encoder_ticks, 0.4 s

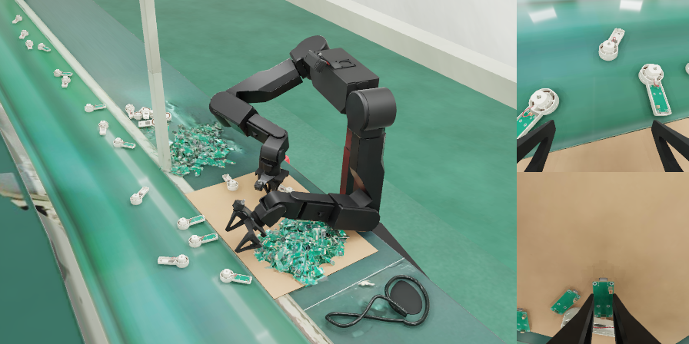R joints -62 9 110 -119 -70 -75 74, 241 9 40, 0 -2 -100, 66 -75 2, 18. L joints 2 -5 1 108 6 0 -57, 449 226 66, 80 -2 -60, -2 -100 1, 99. Camera 823 1487 1213, -28 -78 -56, -94 34 0
1343,2146,3294,698,1247,1195,2888,18,2076,1992,2056,3274,2115,2047,1400,99

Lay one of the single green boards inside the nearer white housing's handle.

1333,2145,3288,680,1244,1191,2892,14,2076,1992,2056,3274,2115,2047,1400,99
